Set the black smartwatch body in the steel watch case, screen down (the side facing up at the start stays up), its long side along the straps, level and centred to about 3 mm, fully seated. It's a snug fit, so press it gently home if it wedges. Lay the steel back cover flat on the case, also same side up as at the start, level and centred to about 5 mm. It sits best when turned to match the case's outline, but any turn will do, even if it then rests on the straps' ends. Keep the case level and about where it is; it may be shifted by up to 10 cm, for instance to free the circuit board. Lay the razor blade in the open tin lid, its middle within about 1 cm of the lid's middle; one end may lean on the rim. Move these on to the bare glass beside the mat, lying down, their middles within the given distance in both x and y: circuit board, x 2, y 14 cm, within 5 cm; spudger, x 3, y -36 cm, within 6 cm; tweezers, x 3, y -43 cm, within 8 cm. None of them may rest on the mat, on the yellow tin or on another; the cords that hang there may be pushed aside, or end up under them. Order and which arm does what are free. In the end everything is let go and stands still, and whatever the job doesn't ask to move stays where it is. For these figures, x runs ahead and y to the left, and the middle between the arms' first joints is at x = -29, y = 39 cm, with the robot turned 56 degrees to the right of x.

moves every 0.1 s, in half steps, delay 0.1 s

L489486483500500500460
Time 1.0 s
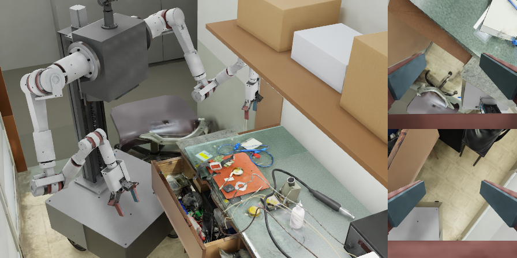C534 R444800567527595484445502416079e371790597 L572798728502600502447502415079e523778765

R506494501 L478474464500502500460
R506494501 L485484471500502500466
R506498501 L496498491500502500485
R506498501
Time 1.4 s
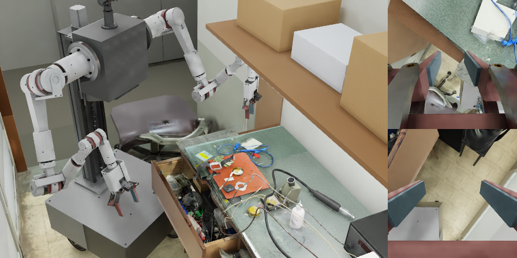C534 R444800567527595485445502416079e371790597 L570794724503600502447503415037e523777762

R503496501
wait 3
L498502494500506500500e502500499
L494502477498518501500e501498494
L490506456498534501500e502496489
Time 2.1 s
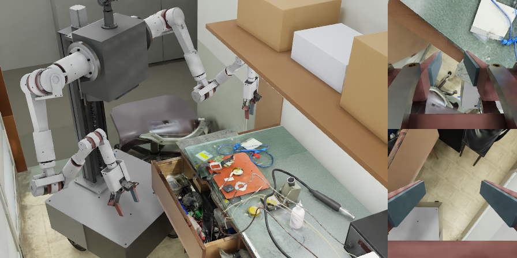C534 R444800567527595484445502416079e371790597 L569795723502600502444503417036e523777761

L485508438500548500500e504494485
L476510422500562500500e507492481
L467512411500572500500e507490478
L456516406500576500500e506490477
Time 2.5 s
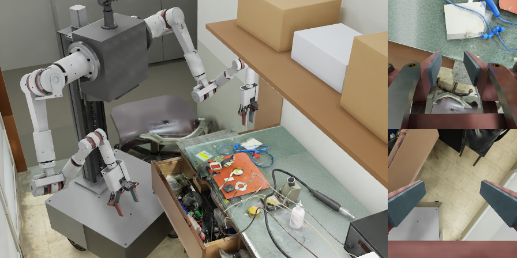C534 R444800567527595484445502416079e371790597 L565797709502600501416502446036e524775758

L448518405500580500500e505488475
L443520408500582500500e504488473
L437522414500580500500e504488473
L436522423501576502500e505486475
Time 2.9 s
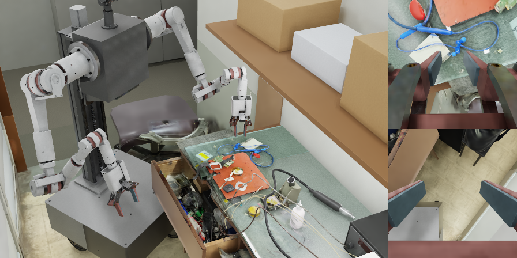C534 R444800567527595484445502416079e371790597 L554801689502600499400502504036e525773753

L438522436503570501500e505486475
L444520446502562499500e503488479
L450518459503550501500e502492482
L464514471503536501500e501492487
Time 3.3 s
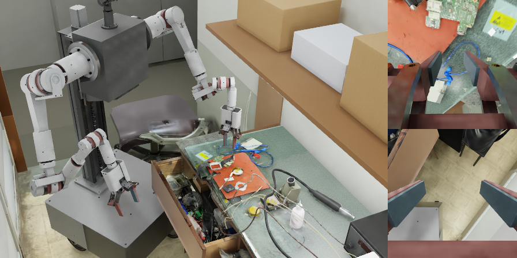C534 R444800567527595484445502416079e371790597 L542806676501600500414501551036e526770749

L479508483500522500500e500496493
L491504494500508500500e499500498
hold
hold
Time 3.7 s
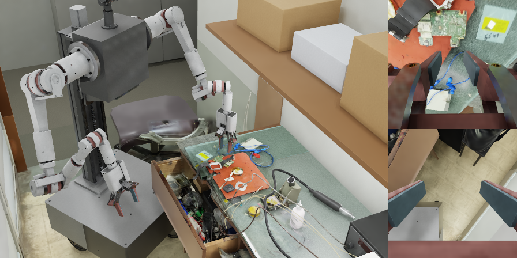C534 R444800567527595484445502416079e371790597 L538807673501600500422501563036e526770747

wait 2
L496514498e496506505
L491542497500504500500e492514513
L486550497e490516517
L491528501e494510509
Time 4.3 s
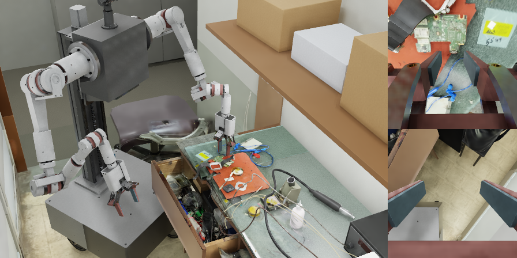C534 R444800567527595484445502416079e371790597 L536812671500600499423501564036e525771748

L498506501
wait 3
L502502503e499502503
L509502506e501502504
L509502506e502502506
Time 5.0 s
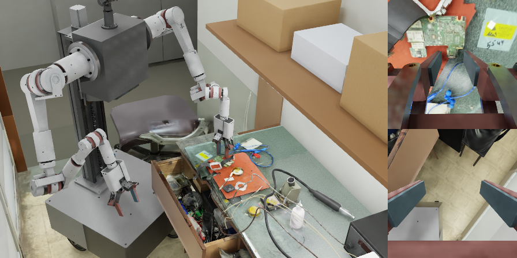C534 R444800567527595484445502416079e371790597 L536814671500600500424501564036e524772748

L505502504e501500504
hold
hold
hold
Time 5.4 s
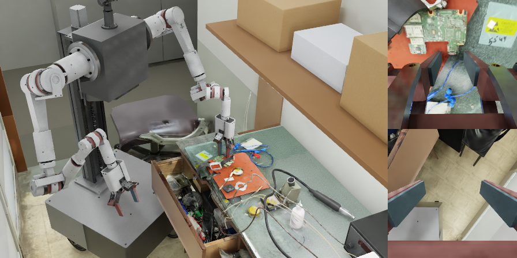C534 R444800567527595484445502416079e371790597 L537814672500600500423500564036e524772749

hold
L500500500500500500473
L499502498500500500473
L500502500500500500482
L500500500500500500491
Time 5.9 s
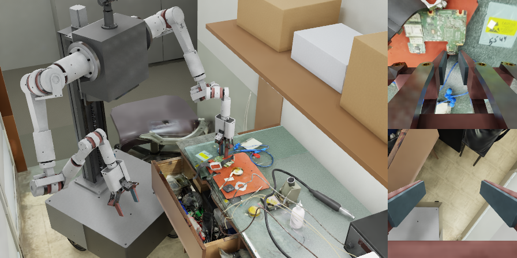C534 R444800567527595484445502416079e371790597 L537814672500600500423501564019e524772749

L500500500500500500491
L500500500500500500491
L505494504
L509488510
L501490519
L491494523
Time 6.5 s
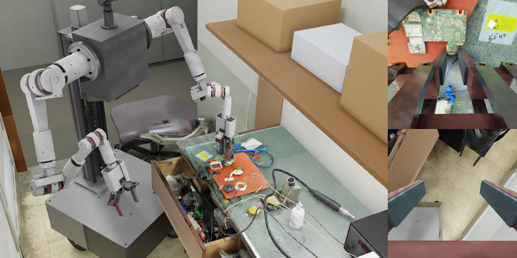C534 R444800567527595484445502416079e371790597 L538813673500600500424501564019e525772750

L491500516
L489500512
L482498517
L478498517
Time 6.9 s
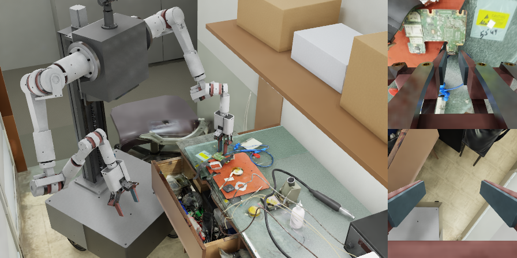C534 R444800567527595484445502416079e371790597 L535813677500600499424501564019e524774752

L478498517
L488500511
L467474530
L440446555501502497490
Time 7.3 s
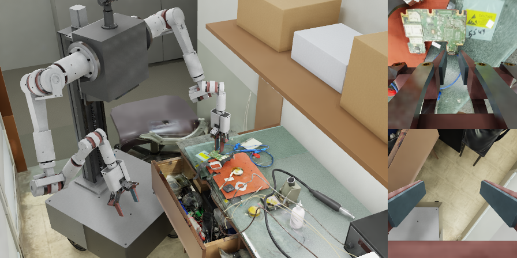C534 R444800567527595484445502416079e371790597 L531811681500600500423501564019e522776754

L460464534
L489492505
hold
hold
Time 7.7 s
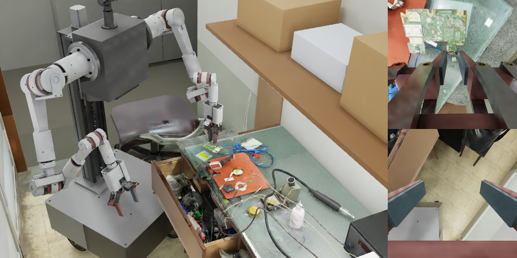C534 R444800567527595484445502416079e371790597 L525806687502600500424501565019e519778756

L481520511e485514513
L444558528499498503490e456540542
L432564531e448544547
L463534520e472522526
L492508506
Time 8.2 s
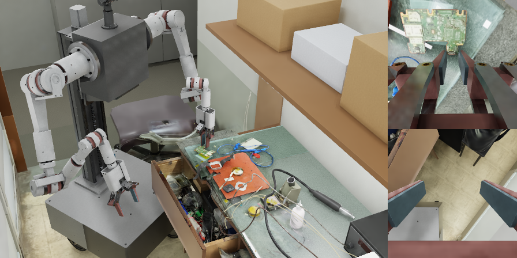C534 R444800567527595484445502416079e371790597 L515815691500600500424500565019e513784762

hold
hold
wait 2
L500500500500500500531
L500500500500500500531
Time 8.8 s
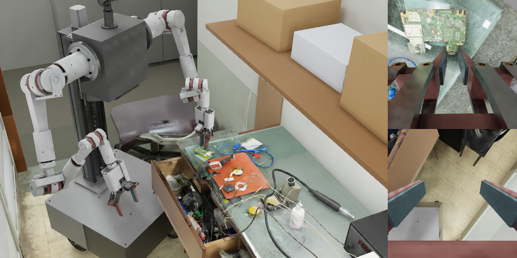C534 R444800567527595484445502416079e371790597 L515815692500600500424500565021e513784762

L500500500500500500525
L500500500500500500507
hold
hold
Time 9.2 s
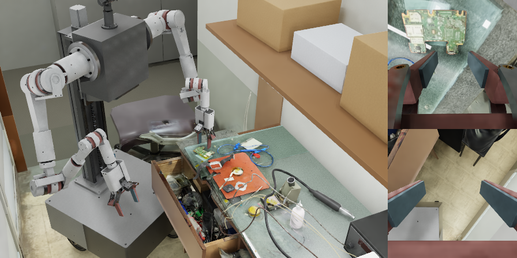C534 R444800567527595484445502416079e371790597 L515815692500600500424500565048e513784762

hold
L500480500
L500460500
L537444511
L573436526
L589434532
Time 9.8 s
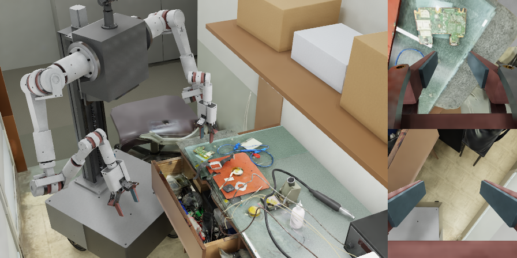C534 R444800567527595484445502416079e371790597 L520807694500600500424500565048e516781760

L588434535
L552460520
L517488503e501498494
Le492504496
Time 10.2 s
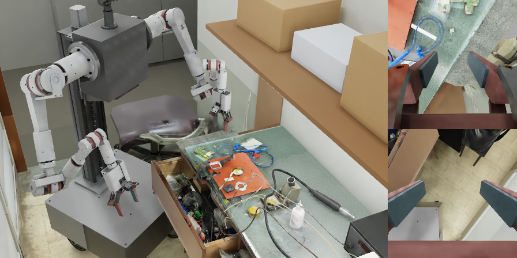C534 R444800567527595484445502416079e371790597 L534796700501600500423501564048e524776761

hold
hold
hold
R521486505500500500460
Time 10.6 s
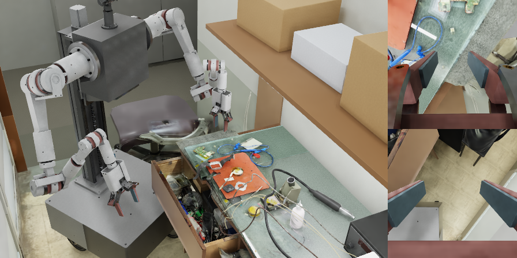C534 R444800567527595484445502416079e371790597 L534797700501600500423501564048e524776760

R539472512500500500460
R530480509500500500463
R511494502500500500483
hold
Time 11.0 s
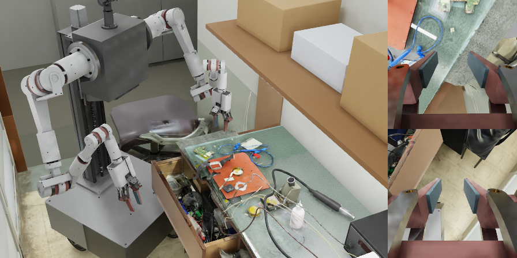C534 R449796569527595484445502416034e378789595 L534797700501600500423501564048e524776760

hold
hold
R507500500500498500500e501500502
R525502498501492497500e511498502
R551506497504484495500e523498502
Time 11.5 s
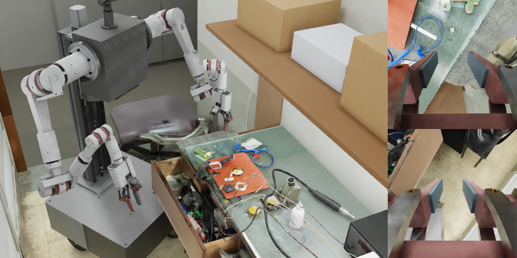C534 R450796569527595485447502416033e379789596 L534797700501600500423501564048e524776760

R577512496506478494500e538494503
R600512498506474491500e550490503
R618514503508470490500e560486503
R634516509507464488500e568482505
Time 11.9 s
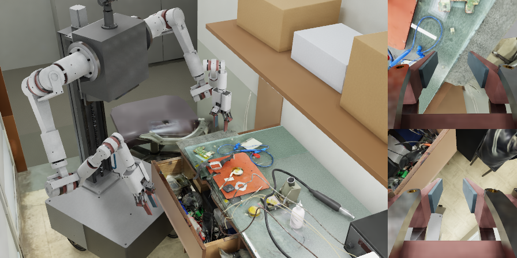C534 R468799568534594494462508408033e387787596 L534797700501600500423501564048e524776760

R645516515504462485500e573478509
R652516525504460485500e576474509
R657516536503458483500e580468509
R657514544502460482500e580464511
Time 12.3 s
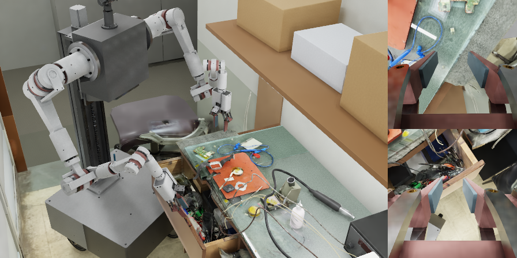C534 R499803571544589509492513401033e402783598 L534797700501600500423501564048e524776760

R651514553502460482500e578462512
R645512561500462483500e577458514
R634512567496464483500e571458515
R621512568496468483500e563458515
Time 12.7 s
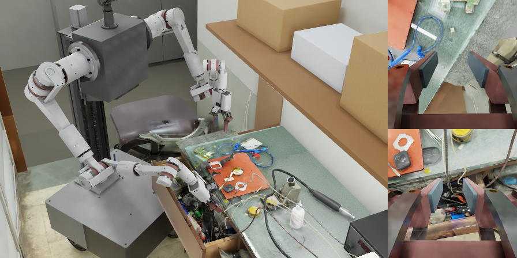C534 R531807582551583522523512403033e418775600 L534797700501600500423501564048e524776760

R603512568495472486500e558460514
R588512563495474489500e551460514
R572510557496478491500e544464511
R556508547496482491500e534472511
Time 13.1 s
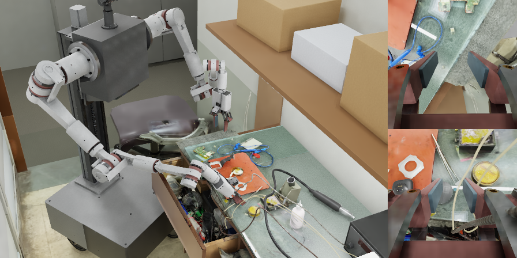C534 R552810595554578530543505410033e429767603 L534797700501600500423501564048e524776760

R538506535496488493500e523480509
R521504520498494497500e513488505
R507500507e506494501
hold
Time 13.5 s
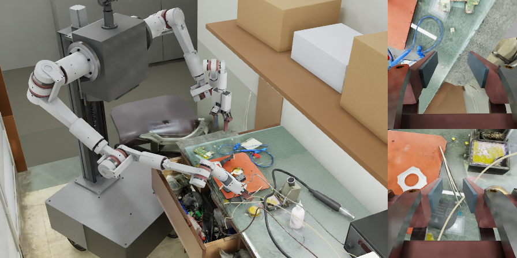C534 R558812601555577533551501414033e433763605 L534797700501600500423501564048e524776760

hold
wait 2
R516486513491512501505
R531474525481526501505
R521480524487514499500
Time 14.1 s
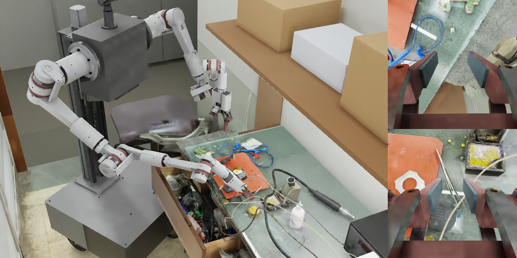C534 R561809602557578525544497410035e434764607 L534797700501600500423501564048e524776760

R503496512
hold
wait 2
R509510506495508496500e493512514
R525518519488518489500e483528536
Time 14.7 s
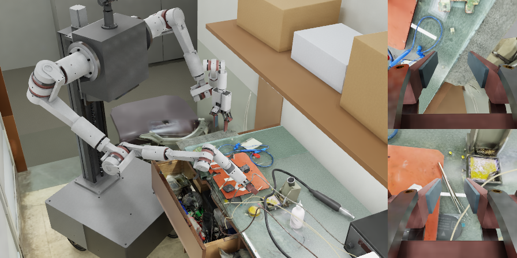C534 R564807604559579519540492409036e434765611 L534797700501600500423501564048e524776760

R526518531489518488500e481530539
R513508523494508494500e490514521
R502502506
R500500500
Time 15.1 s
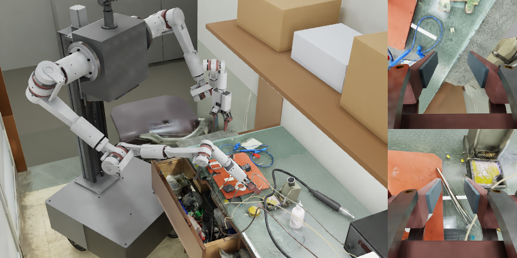C534 R567810609564576509531485406036e432768616 L534797700501600500423501564048e524776760

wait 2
R490480492509494503500
R481460482518488509500
R491470480511494505500
R501490490
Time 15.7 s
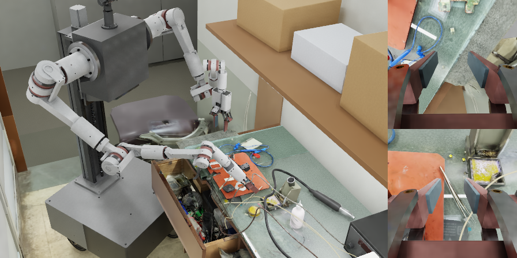C534 R565806606561577517535493407036e433766613 L534797700501600500423501564048e524776760

hold
hold
hold
R492514491504496502500e498500489
R478536474512492504500e491500472
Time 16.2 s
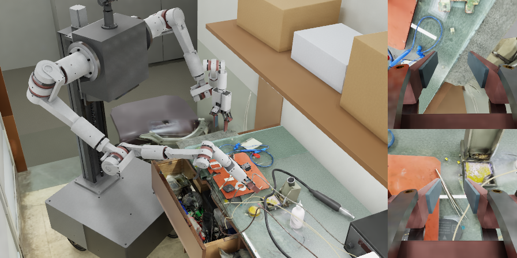C534 R565805606561577518536494407036e433765611 L534797700501600500423501564048e524776760

R475538466514494503500e488502467
R485518478508498502500e492502481
R496504493
hold
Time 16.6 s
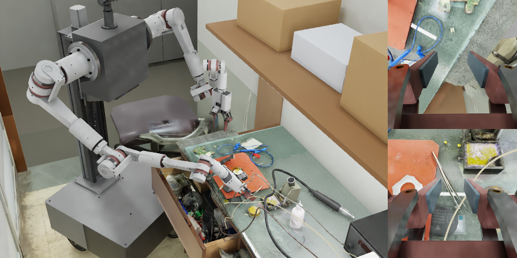C534 R561811601558577526540501408036e432765606 L534797700501600500423501564048e524776760

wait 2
R502500503500498500500e502498499
R504500509500494500500e505494497
R504500509500494500500e506494498
R502498506e503498501
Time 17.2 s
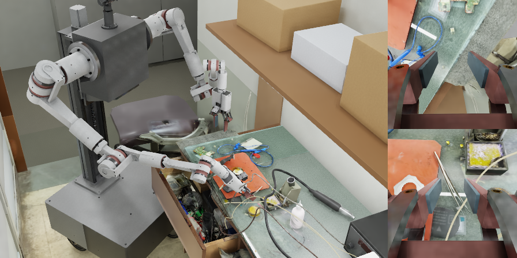C534 R561812602557577528542501409036e432765606 L534797700501600500423501564048e524776760

R501500502
hold
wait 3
R502504499e501500502
R505512497500498500500e504496502
